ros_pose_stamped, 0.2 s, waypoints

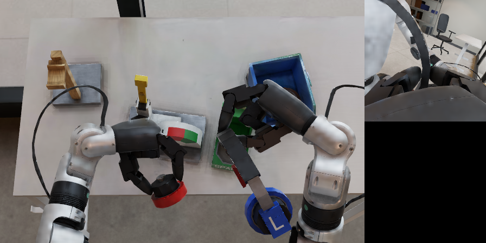R 279 -66 301, -47 87 -14, 82 49 28, 9, tips -23 79 126, -23 96 123, -56 47 56. L 251 28 138, -75 -40 -52, 38 -91 16, 42, tips 12 52 126, 11 102 132, 44 34 51. Camera 39 1 1029, 34 -1 -94, -3 -100 0
right_pose: {position: {x: 0.2787, y: -0.0664, z: 0.3008}, orientation: {x: -0.288, y: -0.696, z: -0.414, w: 0.511}}
right_gripper: {position: 0.0092}
right_thumb: {thumb_x: -0.0230, thumb_y: 0.0790, thumb_z: 0.1258}
right_index: {index_x: -0.0231, index_y: 0.0963, index_z: 0.1230}
right_middle: {middle_x: -0.0563, middle_y: 0.0472, middle_z: 0.0560}
left_pose: {position: {x: 0.2508, y: 0.0275, z: 0.1384}, orientation: {x: 0.861, y: 0.133, z: -0.462, w: 0.164}}
left_gripper: {position: 0.0425}
left_thumb: {thumb_x: 0.0125, thumb_y: 0.0521, thumb_z: 0.1263}
left_index: {index_x: 0.0114, index_y: 0.1021, index_z: 0.1317}
left_middle: {middle_x: 0.0439, middle_y: 0.0342, middle_z: 0.0515}

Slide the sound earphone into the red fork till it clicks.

right_pose: {position: {x: 0.2636, y: -0.0451, z: 0.3442}, orientation: {x: -0.133, y: -0.710, z: -0.493, w: 0.486}}
right_gripper: {position: 0.0000}
right_thumb: {thumb_x: -0.0230, thumb_y: 0.0792, thumb_z: 0.1257}
right_index: {index_x: -0.0231, index_y: 0.0965, index_z: 0.1231}
left_pose: {position: {x: 0.2404, y: 0.0012, z: 0.1748}, orientation: {x: 0.760, y: 0.141, z: -0.597, w: 0.216}}
left_gripper: {position: 0.0242}
left_index: {index_x: 0.0114, index_y: 0.1022, index_z: 0.1317}
